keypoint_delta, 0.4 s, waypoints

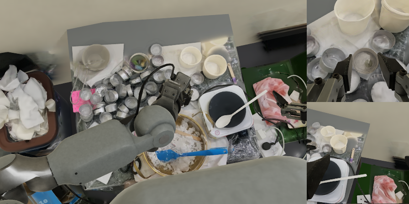R 341 824 250, -31 61 73, 92 -1 40, 100. L 90 1020 314, 28 77 58, 90 0 -44, 36. Camera 1059, 0 97 24, 100 0 0

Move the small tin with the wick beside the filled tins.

L502506504496500502504500498
